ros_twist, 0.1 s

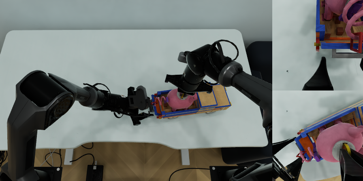R 281 -162 192, 0 0 -100, -28 -96 0, 4. L 266 -47 82, 13 -77 -62, -99 -16 -1, 62. Camera -3 6 854, 40 -1 -92, 0 -100 1

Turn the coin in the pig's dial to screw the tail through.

right_twist: {linear: {x: 0.000, y: 0.000, z: 0.000}, angular: {x: 0.00, y: 0.00, z: 0.00}}
right_gripper: {position: 0.000}
left_twist: {linear: {x: -0.003, y: 0.000, z: -0.004}, angular: {x: 0.00, y: 0.00, z: 0.00}}
left_gripper: {position: 0.062}
